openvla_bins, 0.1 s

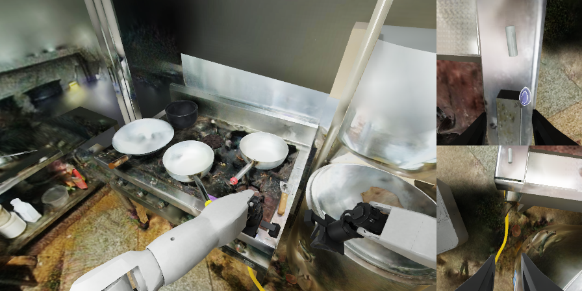R 318 319 715, -39 60 70, 37 -59 71, 24. L 127 321 831, 16 67 73, -47 70 -54, 43. Base. Camera 790, -1 -77 -63

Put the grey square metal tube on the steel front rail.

128 128 128 128 128 128 72 127 127 128 128 128 128 124 128 128 128
